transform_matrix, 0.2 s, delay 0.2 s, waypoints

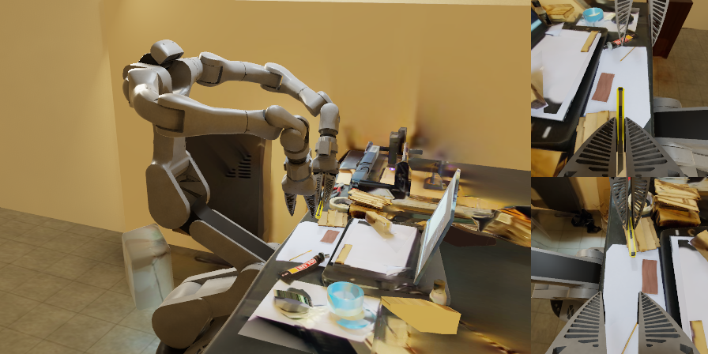R 516 -109 108, -4 43 -90, 100 6 -2, 57. L 531 76 72, 9 -61 -78, -99 -13 -1, 12. Camera 958 -1669 818, -32 88 -34, 94 34 0
right matrix: -0.042 0.998 -0.042 0.516 0.902 0.056 0.428 -0.109 0.429 -0.019 -0.903 0.108; gripper: 0.057
left matrix: 0.100 -0.991 0.089 0.531 -0.777 -0.134 -0.615 0.076 0.621 -0.008 -0.784 0.072; gripper: 0.012

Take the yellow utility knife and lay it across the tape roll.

right matrix: -0.045 0.998 -0.036 0.505 0.907 0.056 0.417 -0.169 0.418 -0.014 -0.908 0.129; gripper: 0.060
left matrix: 0.182 -0.966 0.182 0.559 -0.688 -0.257 -0.678 0.236 0.702 -0.002 -0.712 0.063; gripper: 0.000
